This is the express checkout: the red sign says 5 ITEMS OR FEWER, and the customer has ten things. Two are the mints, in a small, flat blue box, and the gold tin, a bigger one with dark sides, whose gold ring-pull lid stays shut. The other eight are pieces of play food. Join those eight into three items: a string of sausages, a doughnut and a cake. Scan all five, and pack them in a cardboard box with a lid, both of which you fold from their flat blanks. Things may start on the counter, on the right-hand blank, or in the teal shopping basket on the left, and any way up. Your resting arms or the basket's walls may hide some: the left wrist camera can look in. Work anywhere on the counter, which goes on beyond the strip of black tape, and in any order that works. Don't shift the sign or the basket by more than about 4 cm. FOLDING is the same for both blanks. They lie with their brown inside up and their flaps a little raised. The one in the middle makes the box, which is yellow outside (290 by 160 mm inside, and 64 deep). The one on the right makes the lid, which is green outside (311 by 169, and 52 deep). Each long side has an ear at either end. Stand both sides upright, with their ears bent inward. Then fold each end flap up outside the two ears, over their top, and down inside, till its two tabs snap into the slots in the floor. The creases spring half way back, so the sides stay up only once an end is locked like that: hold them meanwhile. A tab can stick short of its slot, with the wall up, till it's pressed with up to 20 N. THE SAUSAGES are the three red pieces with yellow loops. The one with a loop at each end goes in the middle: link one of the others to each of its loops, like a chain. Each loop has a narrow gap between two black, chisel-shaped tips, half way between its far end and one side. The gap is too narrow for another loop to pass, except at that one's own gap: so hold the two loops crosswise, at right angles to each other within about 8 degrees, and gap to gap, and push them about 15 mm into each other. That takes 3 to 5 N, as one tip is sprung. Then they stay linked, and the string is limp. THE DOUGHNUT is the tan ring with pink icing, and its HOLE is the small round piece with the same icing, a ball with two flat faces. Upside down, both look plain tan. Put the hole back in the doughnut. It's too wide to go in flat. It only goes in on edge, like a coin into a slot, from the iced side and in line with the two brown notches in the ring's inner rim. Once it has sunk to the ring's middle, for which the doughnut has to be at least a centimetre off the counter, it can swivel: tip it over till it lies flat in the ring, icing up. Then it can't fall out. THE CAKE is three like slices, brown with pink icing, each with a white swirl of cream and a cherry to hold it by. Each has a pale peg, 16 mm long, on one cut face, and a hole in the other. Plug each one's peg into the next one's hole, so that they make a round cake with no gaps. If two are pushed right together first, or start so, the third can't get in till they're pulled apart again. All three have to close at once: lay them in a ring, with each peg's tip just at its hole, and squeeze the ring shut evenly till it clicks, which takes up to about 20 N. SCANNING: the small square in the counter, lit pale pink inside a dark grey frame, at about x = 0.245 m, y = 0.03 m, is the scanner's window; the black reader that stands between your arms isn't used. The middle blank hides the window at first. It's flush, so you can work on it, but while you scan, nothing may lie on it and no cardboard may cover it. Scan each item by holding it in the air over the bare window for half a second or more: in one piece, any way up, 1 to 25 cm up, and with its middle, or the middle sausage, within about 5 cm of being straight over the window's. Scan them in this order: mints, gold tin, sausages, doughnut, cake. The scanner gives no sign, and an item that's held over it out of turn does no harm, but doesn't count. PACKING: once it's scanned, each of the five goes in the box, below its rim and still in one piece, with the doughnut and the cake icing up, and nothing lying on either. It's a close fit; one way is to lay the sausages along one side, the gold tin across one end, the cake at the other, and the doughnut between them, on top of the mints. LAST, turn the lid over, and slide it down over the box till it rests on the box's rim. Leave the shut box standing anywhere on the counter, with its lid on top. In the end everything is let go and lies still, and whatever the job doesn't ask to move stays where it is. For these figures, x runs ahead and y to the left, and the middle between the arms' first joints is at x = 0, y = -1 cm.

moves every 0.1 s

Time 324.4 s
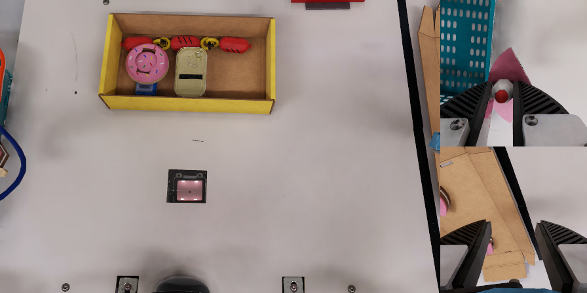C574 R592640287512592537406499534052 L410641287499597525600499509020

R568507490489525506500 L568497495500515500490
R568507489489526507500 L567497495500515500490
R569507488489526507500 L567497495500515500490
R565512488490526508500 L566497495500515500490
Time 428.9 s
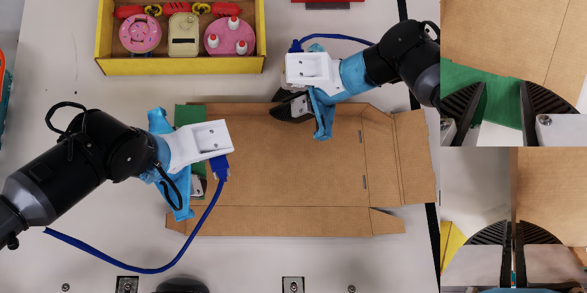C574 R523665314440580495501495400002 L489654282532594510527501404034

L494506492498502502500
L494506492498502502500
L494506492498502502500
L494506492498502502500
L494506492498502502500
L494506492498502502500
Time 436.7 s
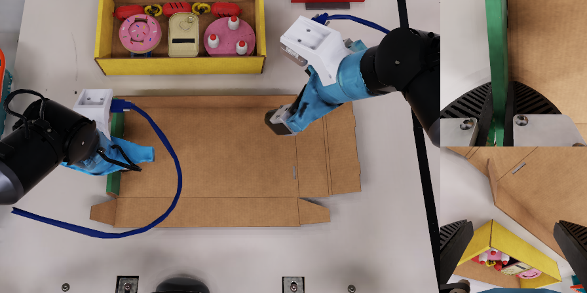C574 R528647313467592522435495424095 L453666288501600507600500500010

R508499507500522495500 L496502495
R508502507501517496500 L496502495
R507503508503512497500 L497502496
R506504507504507498500 L498502496
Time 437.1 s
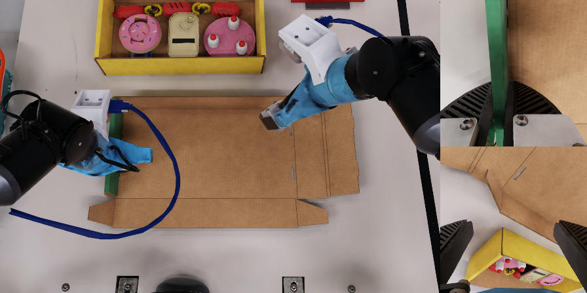C574 R529649313475594525423496437095 L453666287501600507600500499010

R506506506503505499500 L499502497
R505506506503504499500 L499502497
R505507507503504498500 L499502497
R504505507503503498500 L499502497
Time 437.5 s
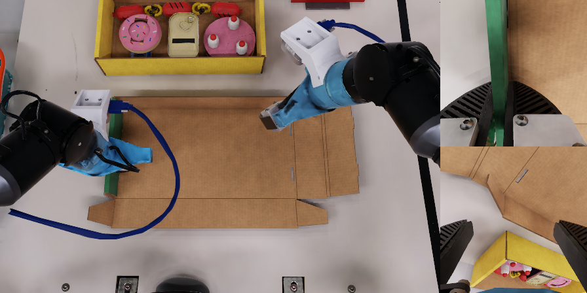C574 R530651313477594526419496441095 L452666287501600507600500499010

R504504506503502499500 L499502497
R503503505503501499500 L499502497
R503503505 L500502497
R503502505 L500502498
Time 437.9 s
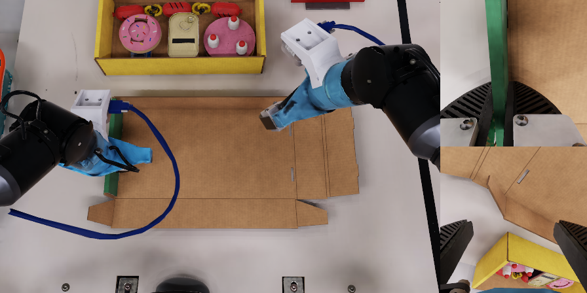C574 R530651313477594527419497442095 L452666287501600507600500499010

R503501505 L500501498
R503501505 L500501498
R503501505 L500502498
R503501505 L500502498
R502500505 L500501498
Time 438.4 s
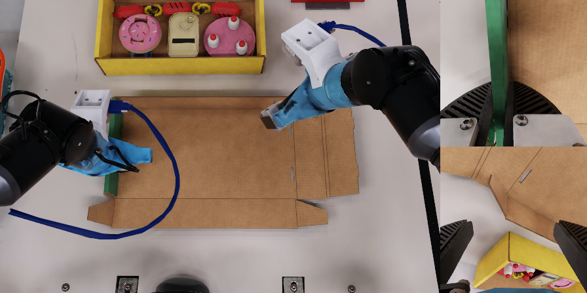C574 R531652314478593528419498442095 L452666287501600507600500499010

R502500503 L500502498
L500502498
L500502498
L500502498
R501500499 L500500499
R503500498 L501499500500500500491
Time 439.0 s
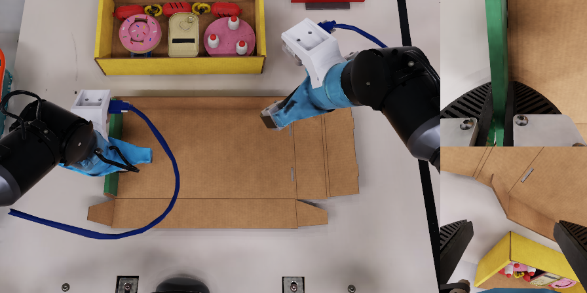C574 R531652314478593529419499442095 L452666287501600507600500499010

R503513498498499499500
R502524499497499498500
R502533501496499497500
R502539501495500496500
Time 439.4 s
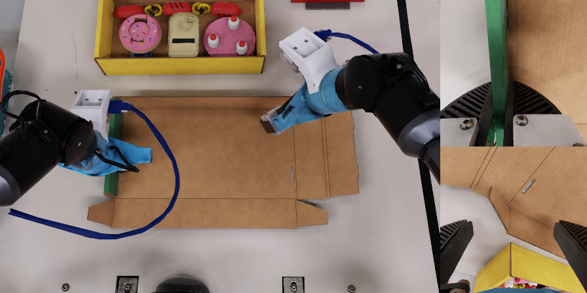C574 R532659313480595525419498442095 L452666287501600507600500499010

R501527500497499497500
R500513500
R499504490
R498501479
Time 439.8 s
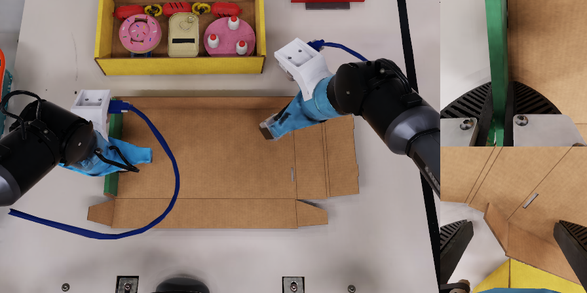C574 R532665311482596523419499441095 L452666287501600507600500499010

R495500471
R493498470
R486497474
R481497477
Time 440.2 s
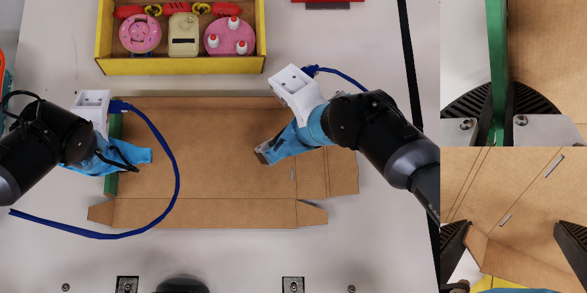C574 R529665301482596523419499441096 L452666287501600507600500499010

R485497486
R493497494
R501485500
R506473503502501502500
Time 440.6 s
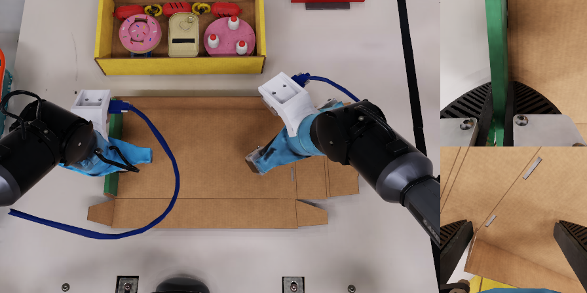C574 R526664299482596523419499441096 L452666287501600507600500499010

R509464504502500502500
R510459506503500502500
R507472488
R505485470500501502500
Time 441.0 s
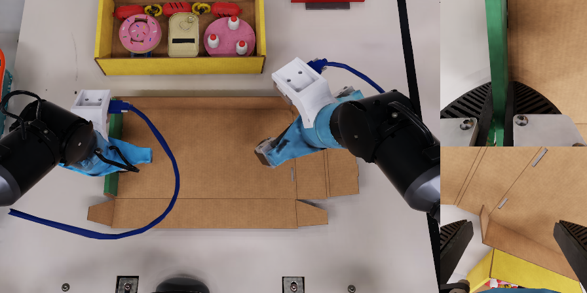C574 R529654299481594528419501441096 L452666287501600507600500499010

R503495461
R503500456
R503500455
R503499458
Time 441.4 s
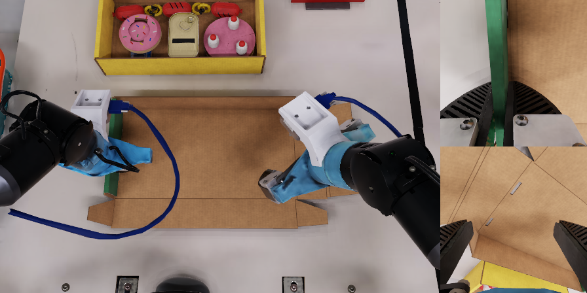C574 R530653285479594527419499442096 L452666287501600507600500499010

R504499458499499500500
R505500456498498499500
R505500458498498499500
R505506458497497498500
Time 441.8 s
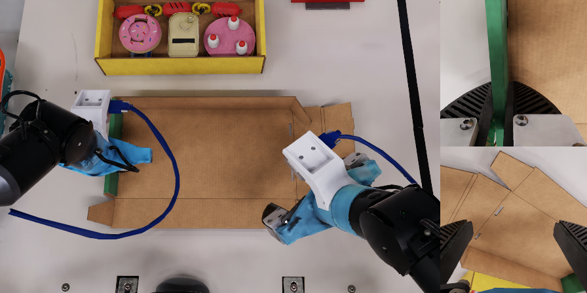C574 R530653274479594527420499440096 L452666287501600507600500499010

R505512457497496498500
R505512466497497498500
R505522480496499497500
R503532492495500496500
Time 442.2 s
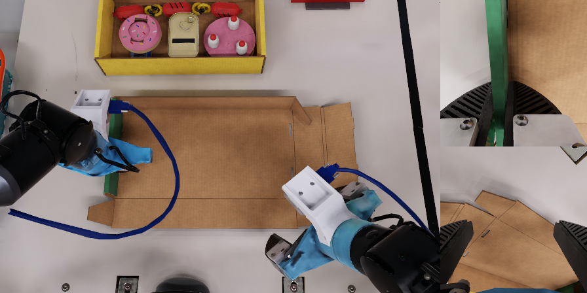C574 R532658262480595523422499437096 L452666287501600507600500499010

R502530498496500496500
R500518500498500498500
R500507501
R496502512
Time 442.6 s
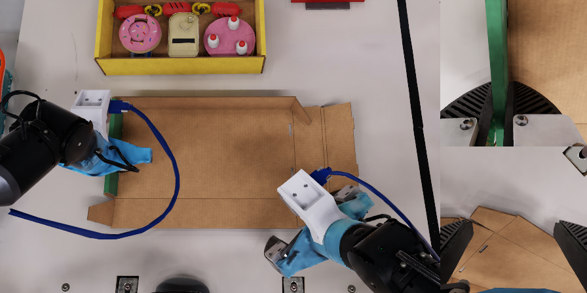C574 R532664262483596520422499437096 L452666287501600507600500499010

R493501523
R486499530
R479496533
R483497523
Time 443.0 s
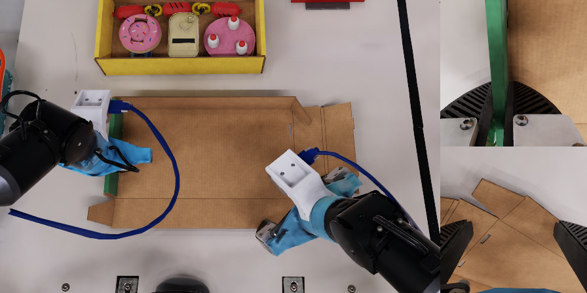C574 R529665270484597520422500437096 L452666287501600507600500499010

R490498512
R495498505
R497498502
R503495489
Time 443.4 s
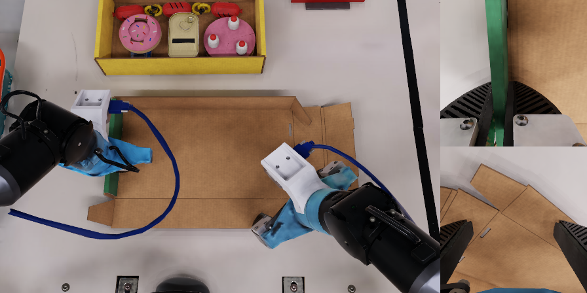C574 R528664271484597520422500437096 L452666287501600507600500499010

R510492476501499502500
R513492473
R521494469500497501500
R526495467499496501500
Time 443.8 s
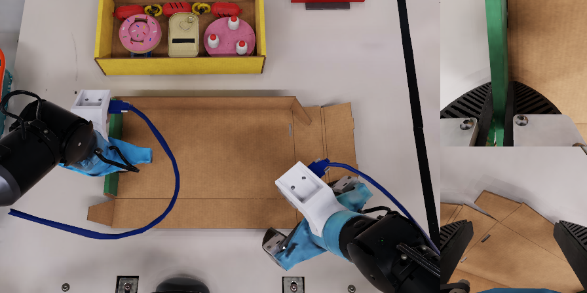C574 R532662264481595523424500435096 L452666287500600507600500499010

R523496472499496501500
R528500482499495501500
R532502491499494502500
R532502494500493502500
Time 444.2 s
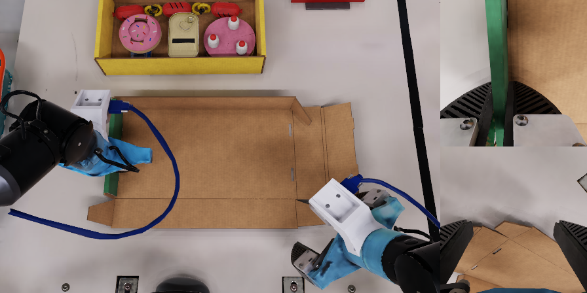C574 R541661260479595523426500433096 L452666287500600507600500499010

R518501494500494502500
R513500494500495502500
R512501495500497502500
R513501496500497502500
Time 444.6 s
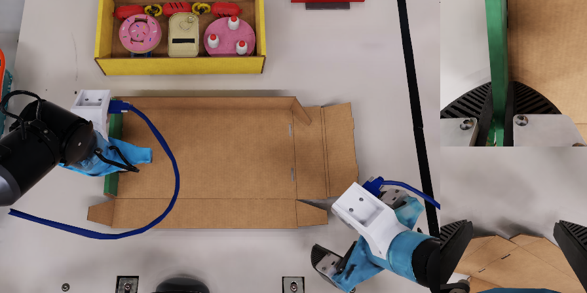C574 R549662260477594524429500430096 L452666287500600507600500499010

R510501496500497502500
R507500496500498503500
R505500496500498503500
R504500496500498503500
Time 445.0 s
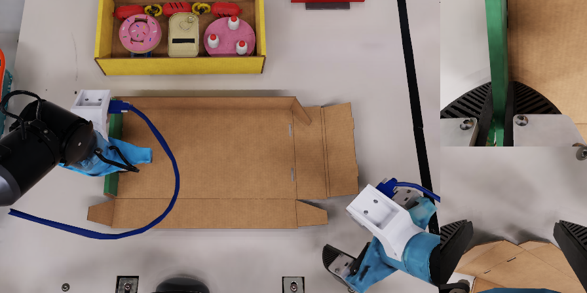C574 R553662260476594525430501429096 L452666287500600507600500499010

R503500496499498503500
R503500496499498503500
R500500496499499503500
R497499496499499503500
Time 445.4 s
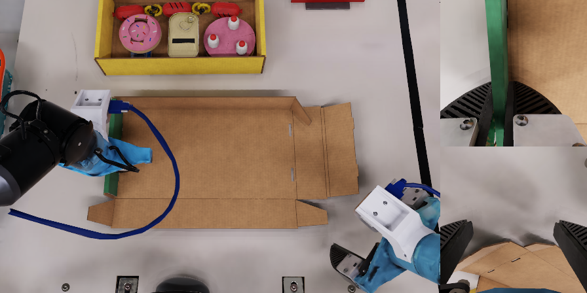C574 R556662260476593527430503429096 L452666287500600507600500499010

R495500496498499503500
R495500496498499503500
R495500496498499503500
R494500496
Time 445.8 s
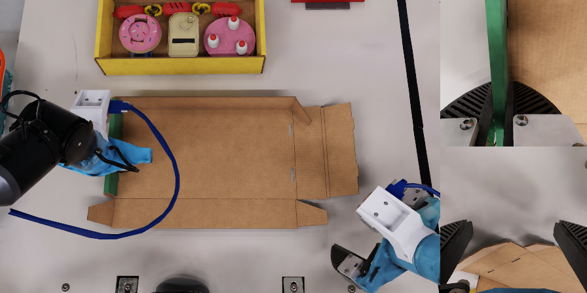C574 R556662260476593527431503428096 L452666287500600507600500499010

R494499497
R494499497
R494499497
R494499497
R494499497
R496499497
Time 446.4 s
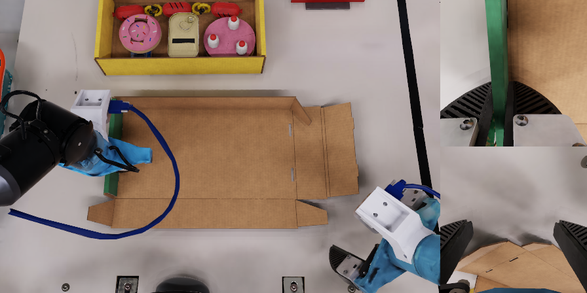C574 R555662260474593526431501428096 L452666287500600507600500499010

R497499499
R499500500
hold
hold
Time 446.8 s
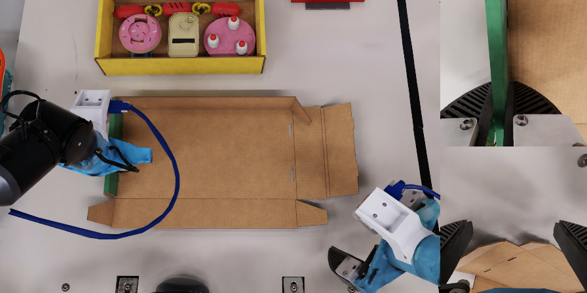C574 R555662259473593525431500428096 L452666287500600507600500499010

R499478505501500500460
R499457509501500500460
R487456522501495502460
R476466532502488503473
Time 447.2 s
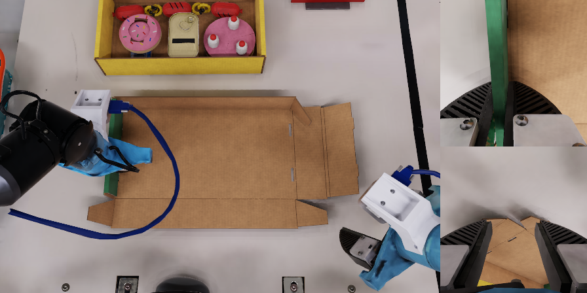C574 R552651264470592525434499425045 L452666287500600507600500499010

R465482541503483504485
R460492546503481506495
R458495551505481506500
R457496554506481506500
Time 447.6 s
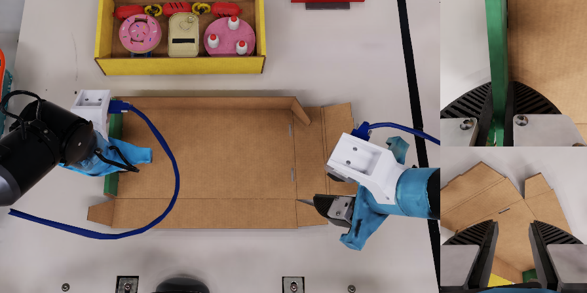C574 R539649277459590516453494412035 L452666287500600507600500499010

R457495554507481507500
R456496554507481507500
R456496553507481508500
R456496553506481507500
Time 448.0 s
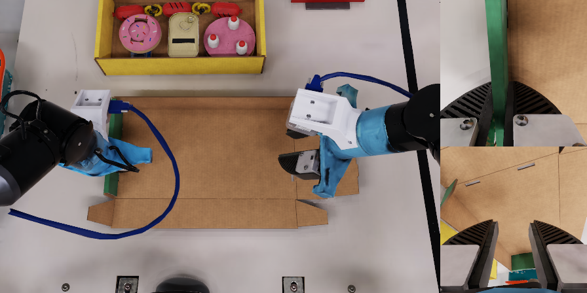C574 R524649294449585510474495404035 L452666287500600507600500499010

R455495551506481508500 L500500500500500500514
R455495549505481508500 L500500500500500500511
R457498541504482507500 L500500500500500500507
R459500537502484506500
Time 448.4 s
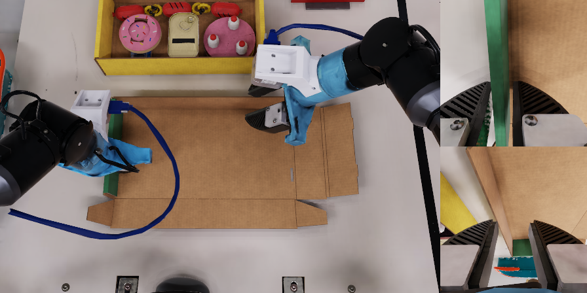C574 R510650311441581503493499400035 L452666287500600507600500499020

R465507526499489504500 L500494501
R471512517497494501500 L500489501
R482509507497497500500 L500484501
R491503502 L501481501
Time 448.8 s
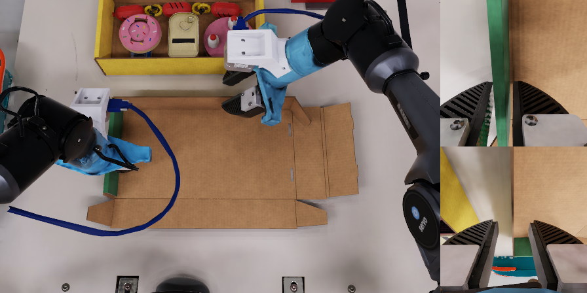C574 R501654317439579496501496400035 L452663287500600505600500499020

R497499500 L501484501
R500497501 L501489501
R500497501 L501494501
R500497501 L501495501
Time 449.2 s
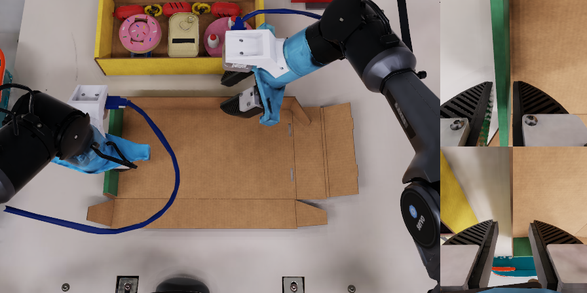C574 R501654317439579495502496400035 L452661287499600505600501499020

R500497501 L501495502
R500497501 L501495501
R500498501 L501495501
L501495502
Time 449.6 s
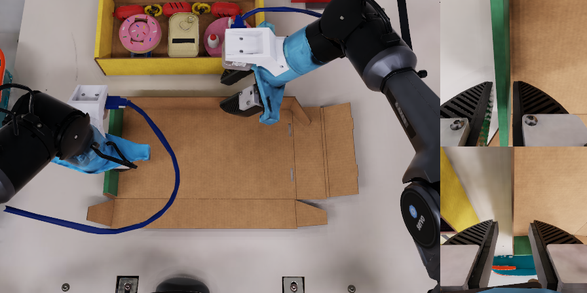C574 R500654317439579496502496400035 L452661287499600505600501499020

L501495501
L501495501
L501495502
L501495501
L501495501
R500509500 L501495502
R500516500 L501495502
R500523501 L501495501
R500527501 L501495501
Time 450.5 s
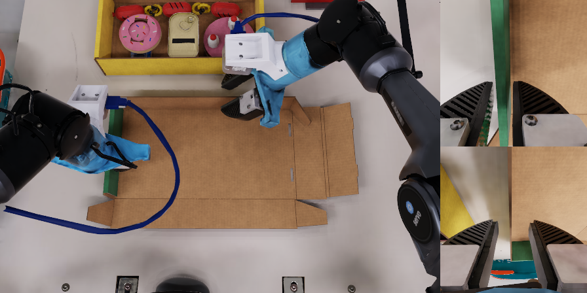C574 R501658316440580494503494400035 L452661287499600505600501499020

R499527502 L501495502
R498525503 L501495501
R498517503 L501495501
R499509502 L501495501
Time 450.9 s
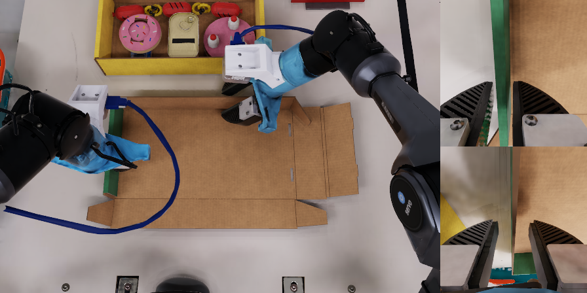C574 R501665316440580494503495400035 L452661287499600505600501499020

R499504501501501501465 L501495502502500499480
R498502501501501501465 L501495502502500499480
R499502502501501501480 L501496501502500499492
R499502501 L501496501502500499492
